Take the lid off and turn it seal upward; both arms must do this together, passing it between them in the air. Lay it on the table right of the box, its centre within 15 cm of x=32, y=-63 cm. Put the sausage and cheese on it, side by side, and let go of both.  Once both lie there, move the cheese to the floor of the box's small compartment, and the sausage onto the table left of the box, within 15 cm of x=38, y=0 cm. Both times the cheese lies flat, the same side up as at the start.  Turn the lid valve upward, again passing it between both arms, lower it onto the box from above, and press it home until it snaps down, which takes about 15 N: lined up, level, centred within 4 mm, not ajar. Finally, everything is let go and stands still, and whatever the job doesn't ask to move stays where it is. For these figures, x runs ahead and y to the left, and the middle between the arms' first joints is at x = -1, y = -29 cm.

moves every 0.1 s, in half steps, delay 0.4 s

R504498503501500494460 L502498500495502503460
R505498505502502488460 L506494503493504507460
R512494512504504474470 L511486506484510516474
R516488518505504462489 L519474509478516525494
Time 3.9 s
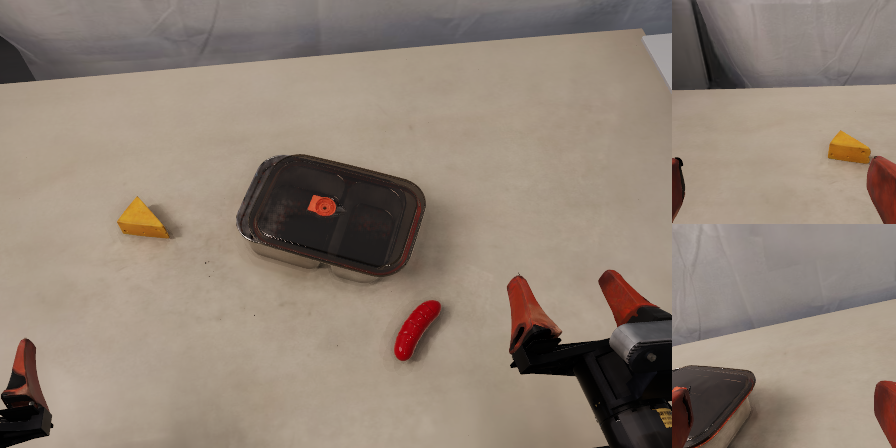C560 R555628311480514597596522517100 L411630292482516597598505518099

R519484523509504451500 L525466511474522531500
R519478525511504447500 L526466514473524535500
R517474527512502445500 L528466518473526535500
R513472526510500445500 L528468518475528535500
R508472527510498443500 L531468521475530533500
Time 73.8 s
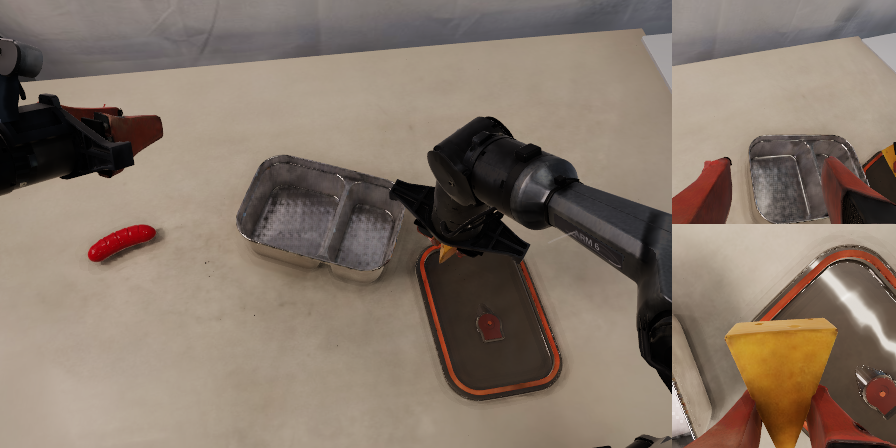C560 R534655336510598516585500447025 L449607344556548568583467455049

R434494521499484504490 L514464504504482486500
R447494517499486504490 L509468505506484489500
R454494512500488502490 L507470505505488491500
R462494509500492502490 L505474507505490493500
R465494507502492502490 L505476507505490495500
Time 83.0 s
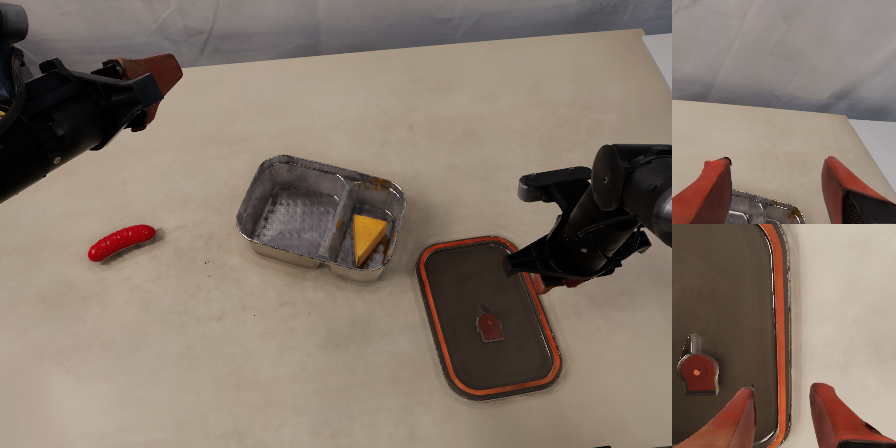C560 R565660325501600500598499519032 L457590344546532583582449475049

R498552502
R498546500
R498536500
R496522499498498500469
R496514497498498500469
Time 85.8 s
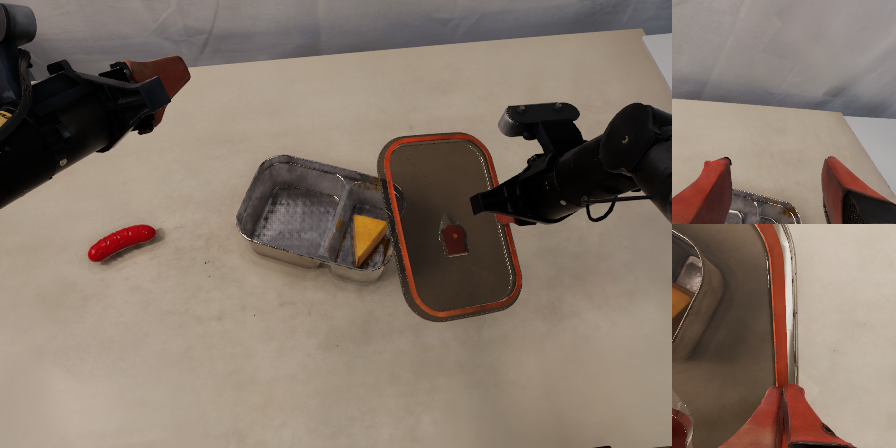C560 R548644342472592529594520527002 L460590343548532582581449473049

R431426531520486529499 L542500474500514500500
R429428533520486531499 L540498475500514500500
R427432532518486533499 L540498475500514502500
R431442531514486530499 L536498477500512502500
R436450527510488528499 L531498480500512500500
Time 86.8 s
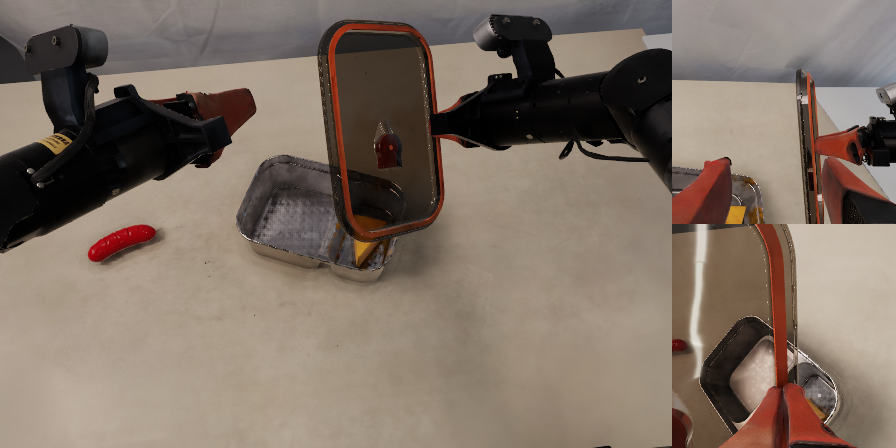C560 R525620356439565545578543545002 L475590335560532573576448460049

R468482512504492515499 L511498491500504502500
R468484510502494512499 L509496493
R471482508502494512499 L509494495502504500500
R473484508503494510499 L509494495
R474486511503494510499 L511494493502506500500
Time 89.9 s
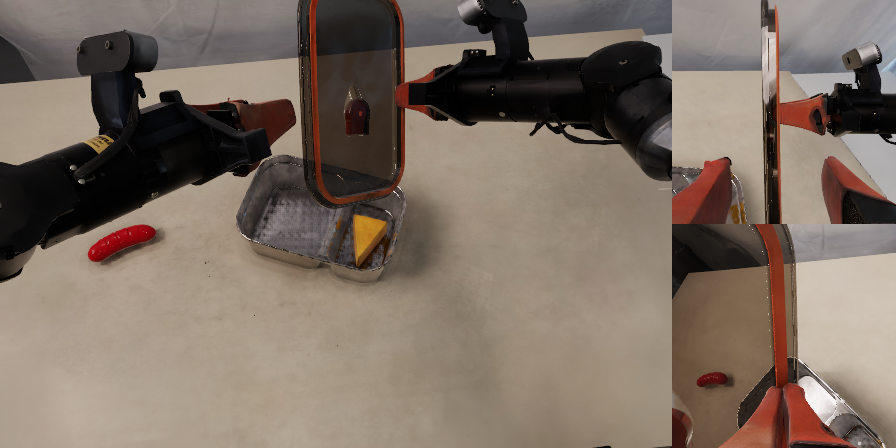C560 R516616363427551545569552550002 L484593336566533568573448455049

R488490498 L524508534
R488490498 L511504520502498498460
R486490496 L505500511502498498460
R486492496 L501498506502498500465
R486490496 L499500506500498500484
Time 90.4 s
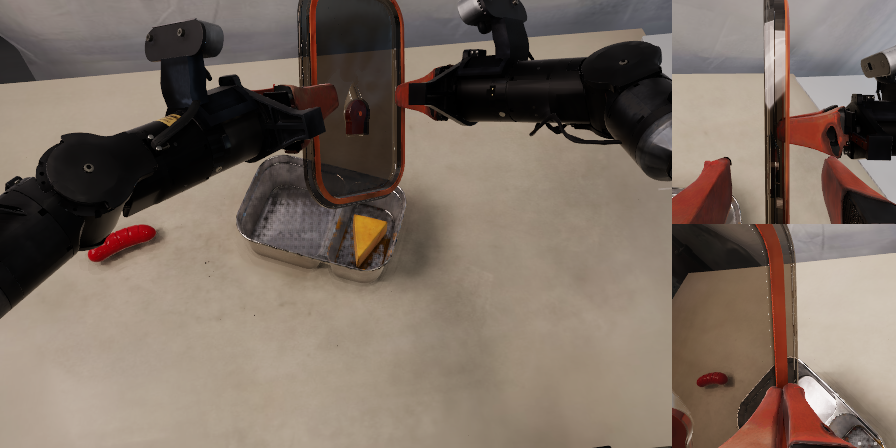C560 R516616363427551545569552550002 L493598345565533569573448456049

R486492496 L499500504500498500486
R486492496 L499500504500498500486
R486492496 L499500504500498500486
R486490496499496504534 L499500504
R486490496499496504534 L499500504
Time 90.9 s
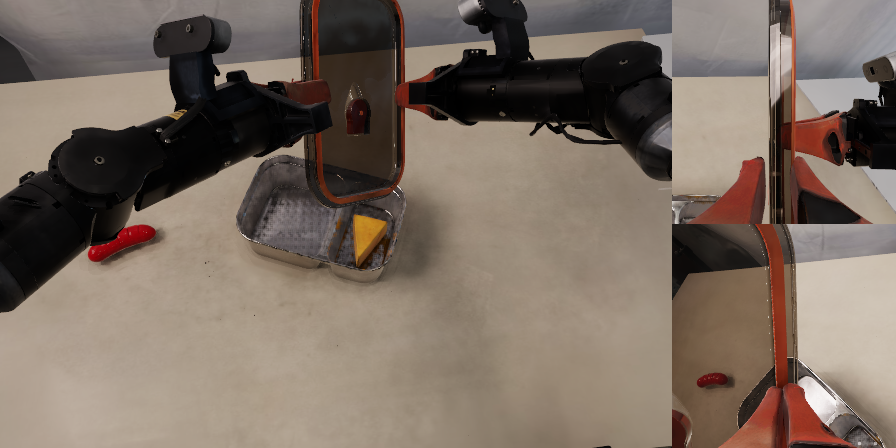C560 R516616363427551546569553550003 L494598347565532569573448456014

R488492496500496502524 L499500504
R490492497500496502505 L499498504
R506484489 L500496502
R521476481 L500496502
R536480459495500503535 L497500504505498505490
R549492440493506505535 L493504507509498509490
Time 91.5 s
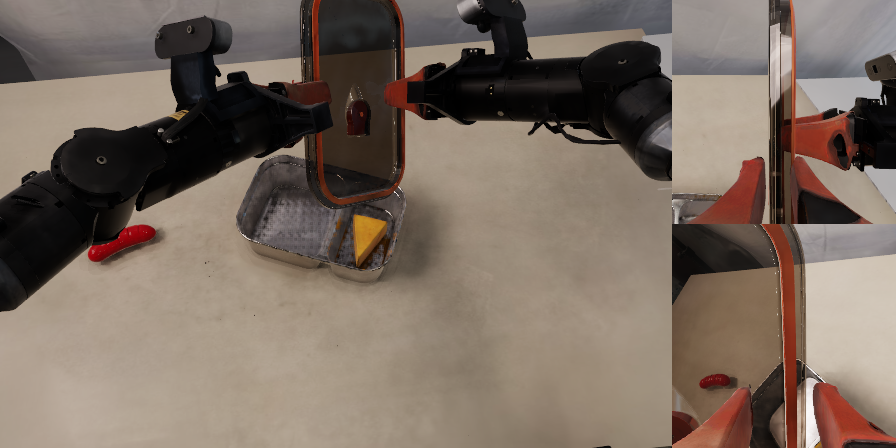C560 R516616363427551546568553550035 L494599347565533569573447456014

R538504447493506505522 L493504507509498509490
R522514457493504505500 L486514512514496518490
R511518465493504505500 L482524516518494527490
R507522465493506505500 L477532519525492536490
R507524467495508505500 L475536519530492543490
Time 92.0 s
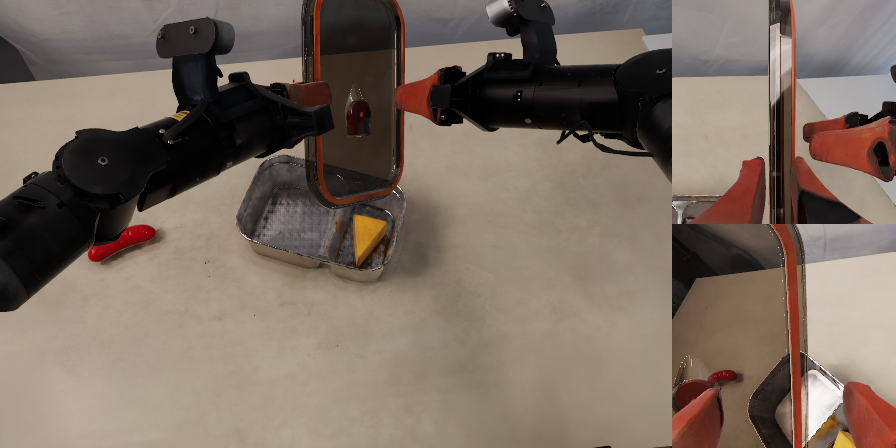C560 R521613357427550546568555548068 L494599347564533569574450455014

R508524469495508505500 L475534519532494545490
R510524473497510506500 L475532517532496545490
R510524475497510506500 L476530515532498545490
R508526475497510506500 L478530515532500543490
R508526475497510506500 L480530513534500543490
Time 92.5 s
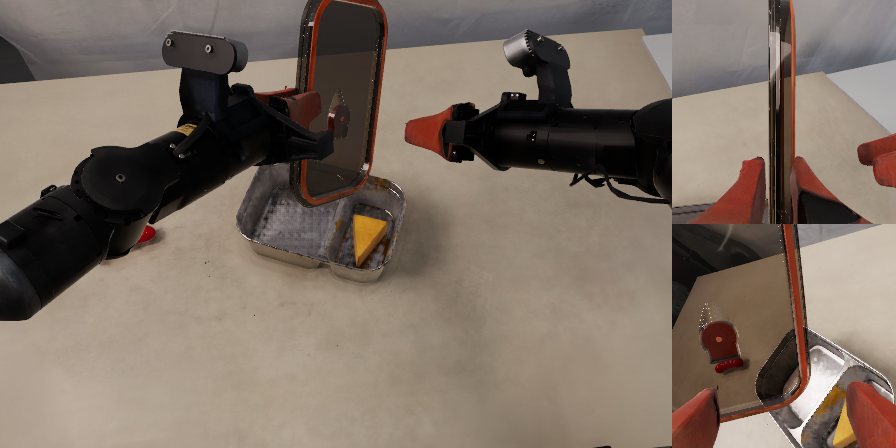C560 R523617348426549546567561542070 L491605349556535575583472451014

R507524477497510504500 L484528512533502541490
R507524479495510503500 L486524510533504541490
R505524478495508503500 L489522509533504541490
R503524478497508504500 L491520507534504543490
R503524478497506504500 L493520505534506543490
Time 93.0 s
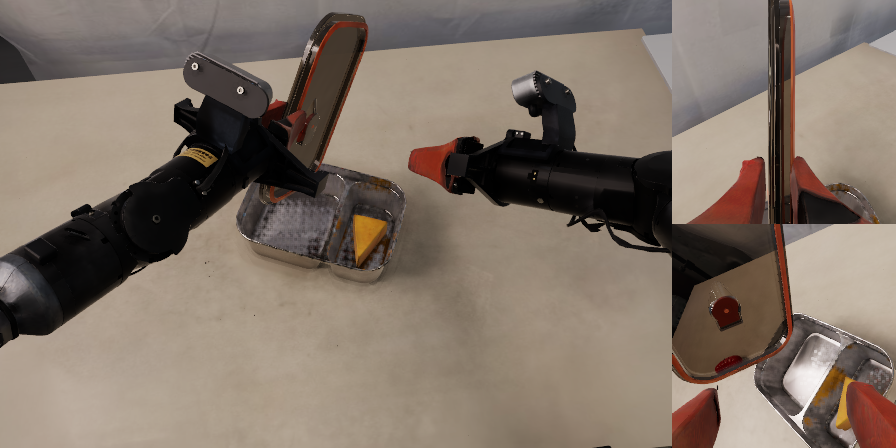C560 R525623343428548550568565535070 L487613351546537581585508448014

R503520480497506504500 L497520504534508543490
R500516482497504504500 L498520502534508543490
R500514484498504502500 L502520498534510543490
R502516484500504502500 L505522495532512543490
R502516484500504502500 L507522493532514543490
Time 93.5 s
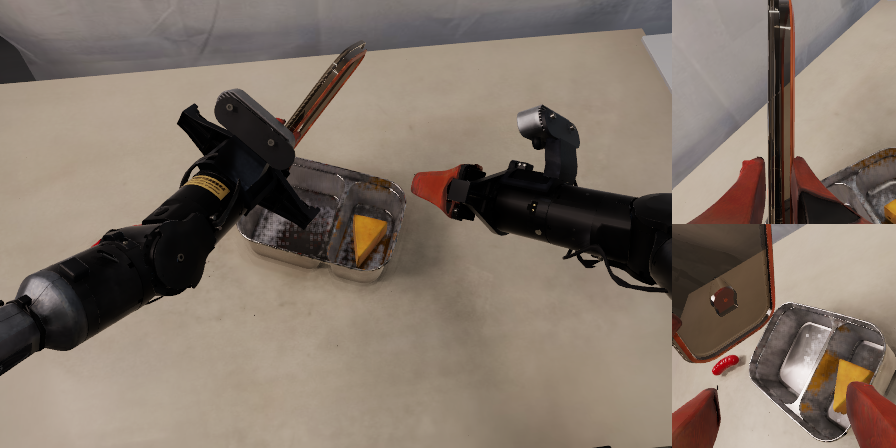C560 R526628338430548553568568528070 L485620351540534585575541448014

R500514484500504502500 L509524491533514541490
R500510488 L512524488533516541490
R499508492500502502500 L514526484533518541490
R499506494 L517526480533520539490
R497506492 L519528476531522539490
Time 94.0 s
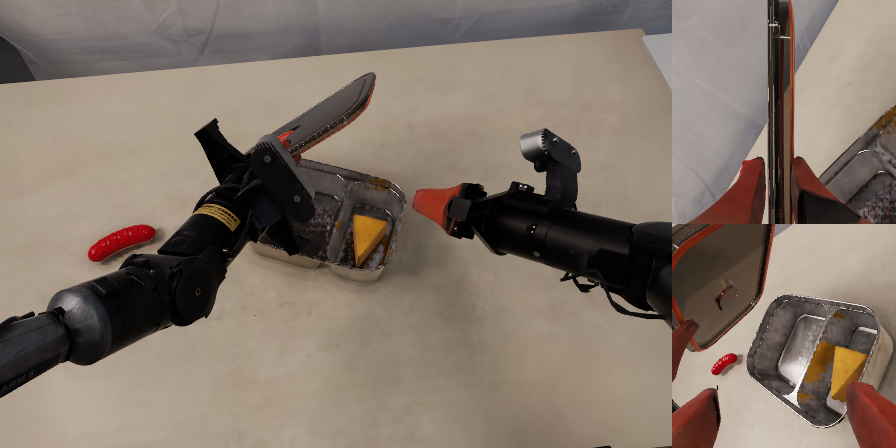C560 R526631335431547555567570524070 L485628350538531587554569451014

R497506492 L522530473531524537490
R497506492500500500500 L522528473530524534490
R499504494 L519516478523518523490
R499502496 L517510480520516517490
R496502497 L515506482518514515490
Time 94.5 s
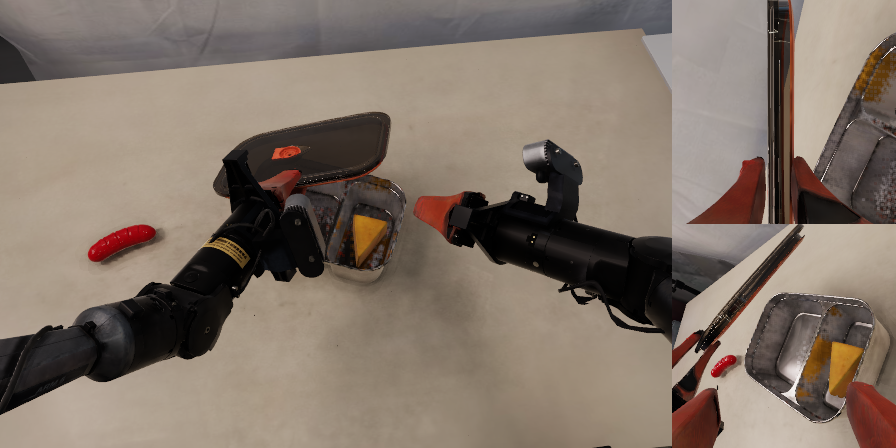C560 R527632334432547557567571521070 L487637346542529586524588459014

R496502497 L514506484516514512490
R496502497 L512502486515510510490
R497502495 L512500488513510508490
R497502495 L510500487511508506490
R497502495 L510500487511510506490
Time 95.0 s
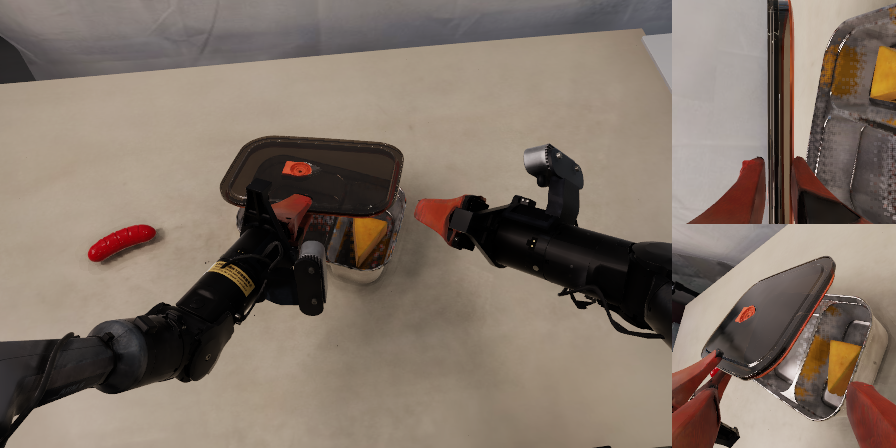C560 R527633333432546557567572521070 L490643342547528584504594467014

R497502495 L510500487512508504490
R497502495 L510498489512508504490
R496500497 L509496491510508503490
R496500497 L507492493508506501490
L507490495506504499490
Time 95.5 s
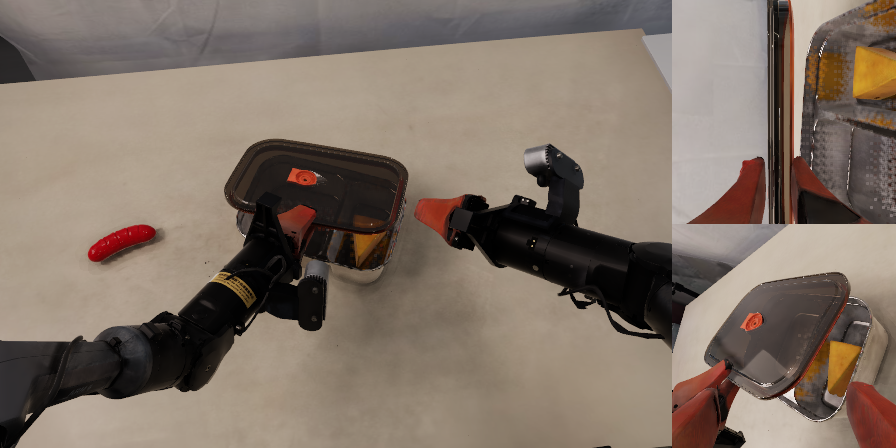C560 R527633333432546557567572520070 L491645340549528582496595470014

L505490497506504499490
L505490497506504497490
L505490497506504497490
L505490497506502497490
L505488497505502497490
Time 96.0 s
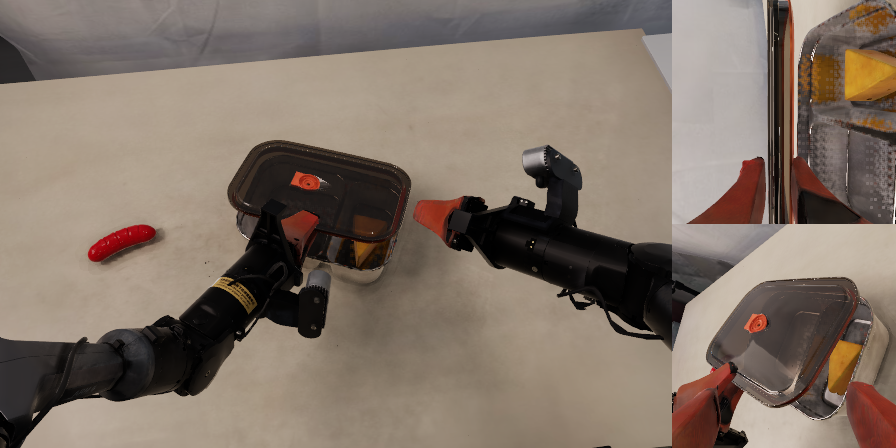C560 R527633333432546557567572521070 L491647339550528582492596472014

L504488499505502497490
L504490499505502497490
L504488499505502497490
L504488499505502497490
L504488499505502497490
L504490499505502497490
L501500496506504497490
L498508498506504497490
L497514495505504497490
L496514497
L494506499
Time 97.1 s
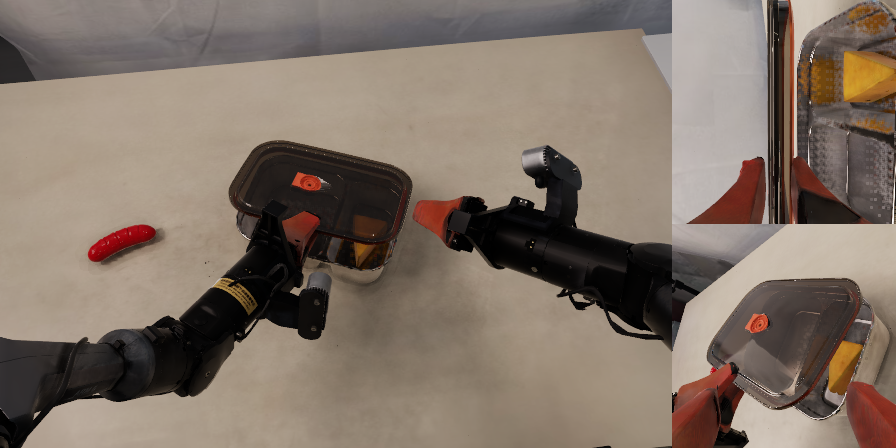C560 R527633333432546557567572521070 L491647339551527581491596473014

L496504501
L498506502
L498510502
L498506500
hold
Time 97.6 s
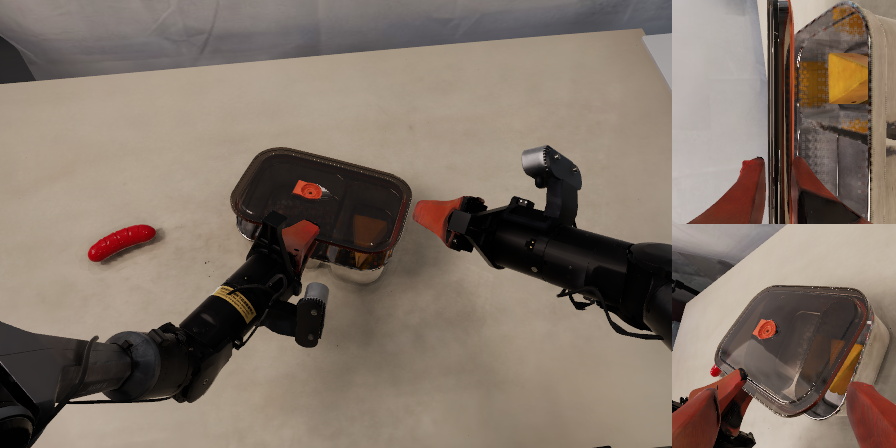C560 R527633333432546557567571521070 L491650338553527581491596474014

L498494500
L500494500
L500494500
L500496500
L498496500
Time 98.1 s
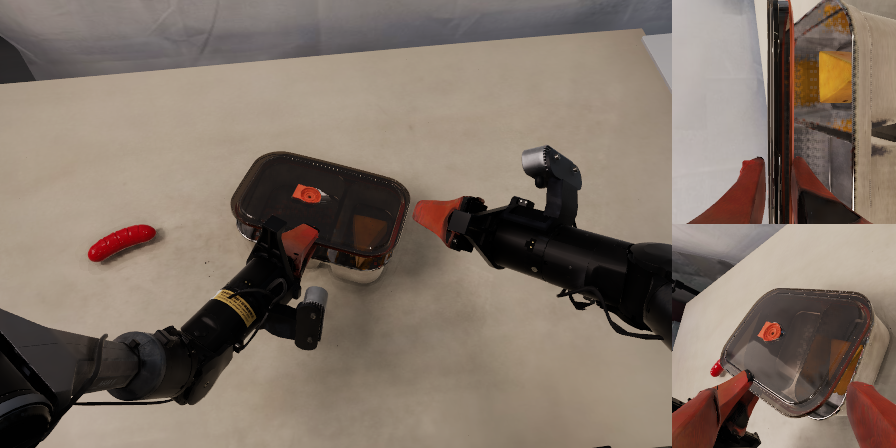C560 R527633333432546557567571521070 L491653338553527581491596474014

L498496500
L500496500
L500496500
L500496502
L500496500
L500496500
L500494500
L499496504
L499498508
L501498508
L501496506
L503494506504500499514
L503492505504502499512
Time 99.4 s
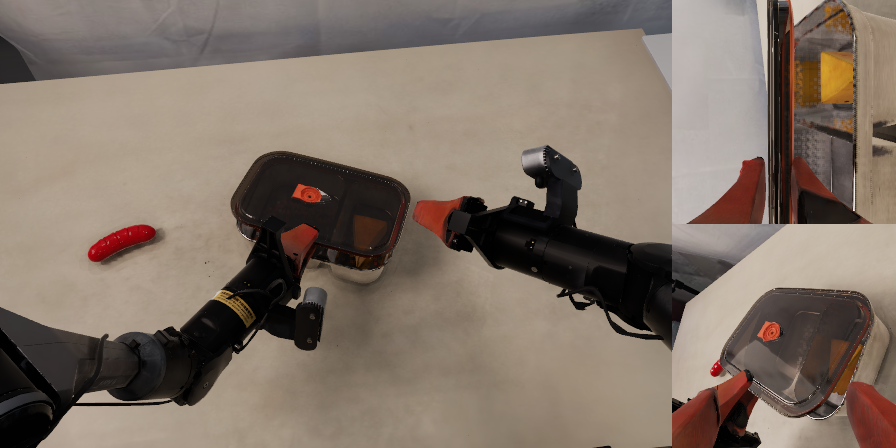C560 R527633333432546557567571521070 L491653338553526581491596475014

L501504504500502498510
L502518502498500500500
L499524492496500499500
L497524481496500499500
L489516460
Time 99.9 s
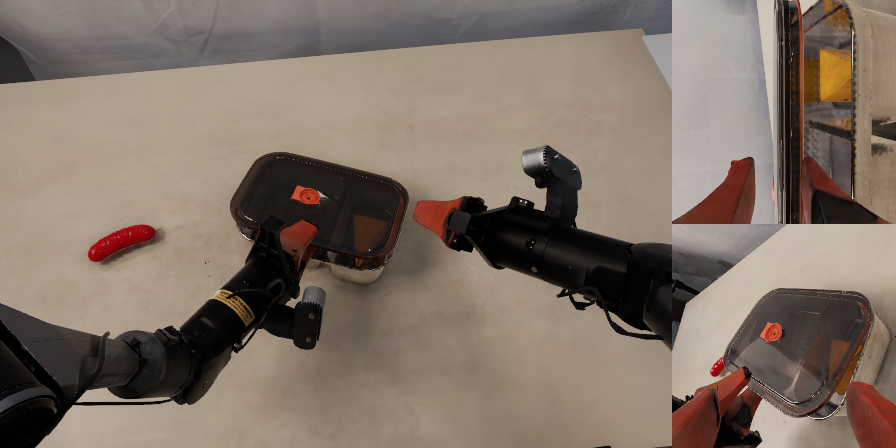C560 R527633333432546557567571521070 L491653338553526581491596475024

L486514443
L473496434496498499525
L463472432498498498525
L470470453498498498513
L466464455
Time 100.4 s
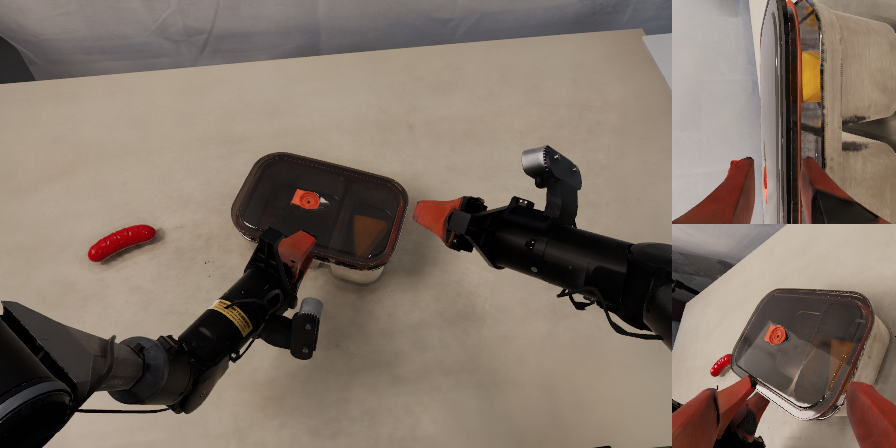C560 R527633333432546557567571521070 L490657335553527580490596474025

L458458450498496498500
L457460448
L460470454
L470482468
L477492475495498503500
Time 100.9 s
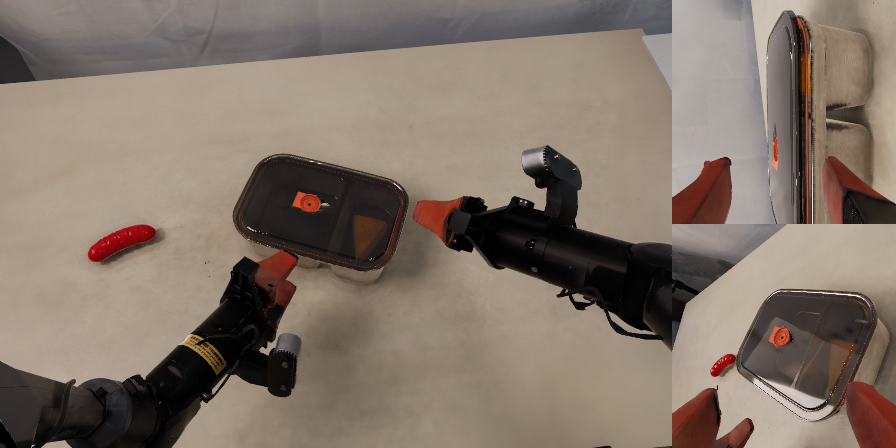C560 R527633333432546557567571521070 L484651324554526580491596474049

L486502484
L491508489
L495510493
L495510495
L495510495
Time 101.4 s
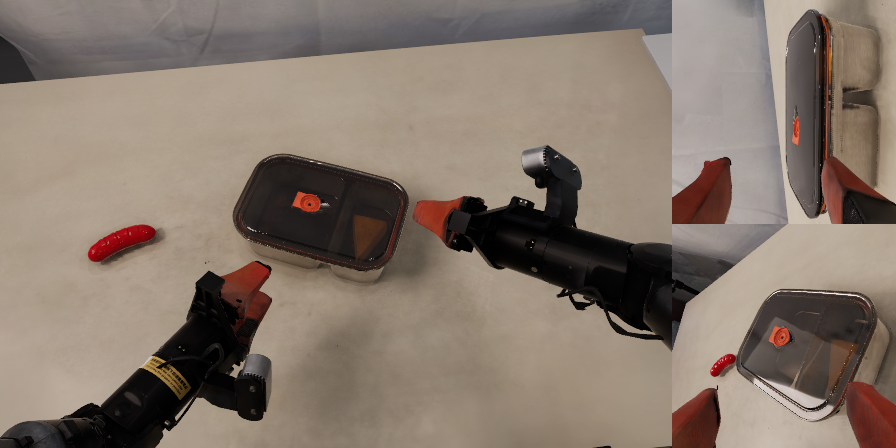C560 R527633333432546557567571521070 L478644317553525581493596475049

L495508495
L497508495
L497510495
L497510495
L495508495
L495508495
L497510495
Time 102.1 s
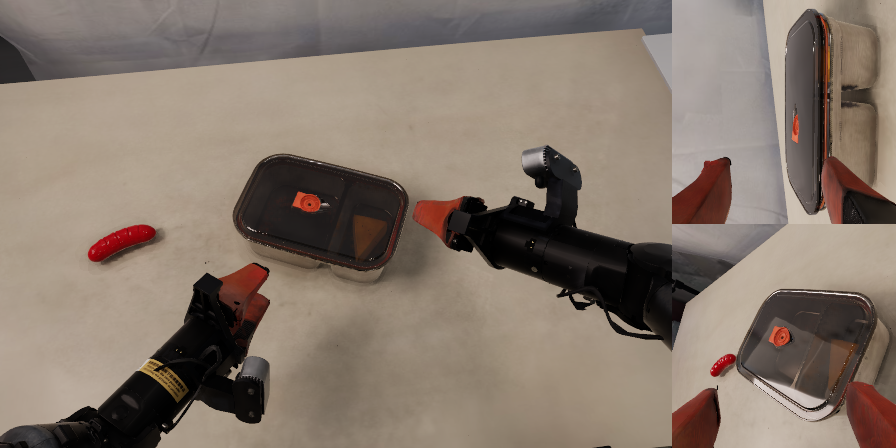C560 R527633333432546557567571521070 L478643316552526581492596475049

L497510495
R493506505495500495460 L497510495
R486510510491500491460 L495510495
R471522522483504479460 L495510495
R463534537474508470464 L495510495
R456542544469512463476 L497510495
R455546548467514461494 L497508495
R453546550467514459500 L497508495
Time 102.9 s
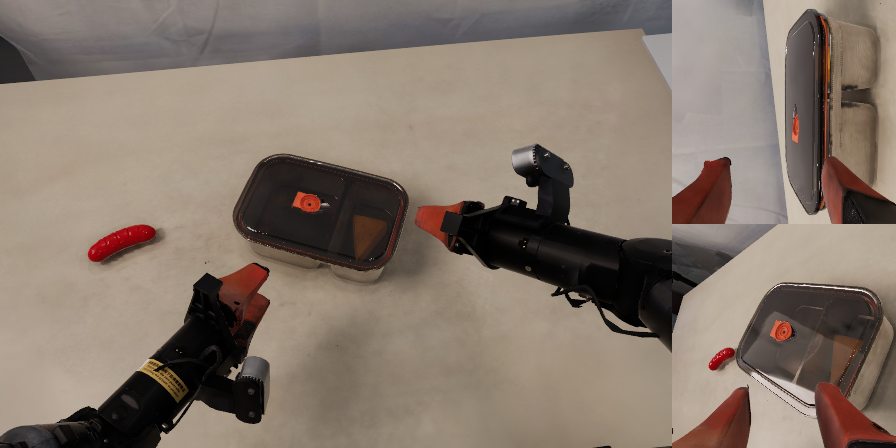C560 R525633332432548555568570522037 L478643316552526581492596475049

R453546550467514459500 L497508495
R452544552470516457500 L496506497
R453544548470514457500 L496506497
R454542540469512459500 L498506498
R457542536469512461500 L499506496
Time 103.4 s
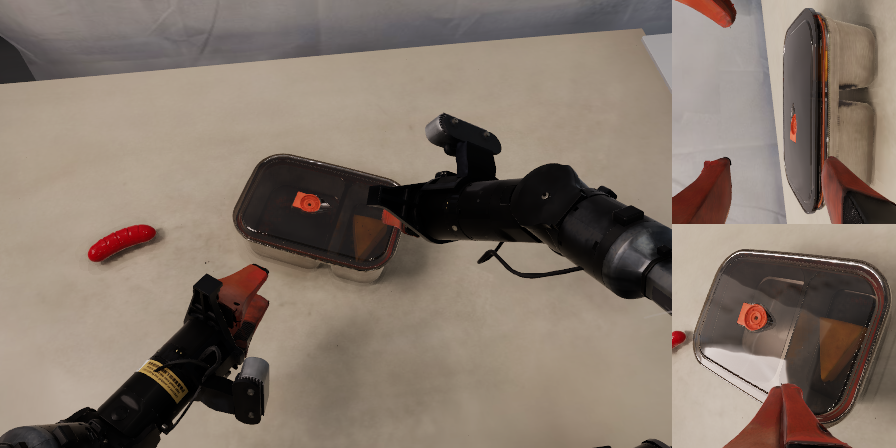C560 R513641339449576541584553507000 L478644316552526581492596474049

R463542531472510468500 L498506498
R470542526478510473500 L498506498
R483532518486508482500 L498506498
R490532511491506489500 L498506498
R495532509495504493500 L498506498
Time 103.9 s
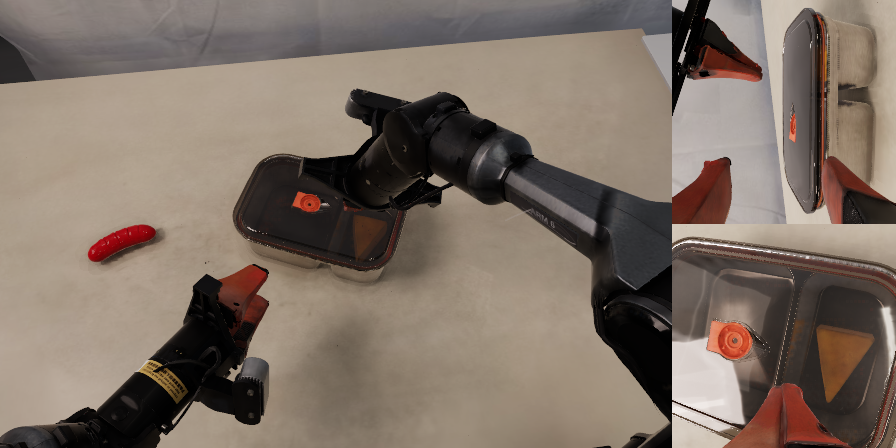C560 R502649347475594525596527494000 L478644316552526581492596474049

R495534509497504495500 L498504498
R497524510 L498504498
R497520508
R497518508
R497520508
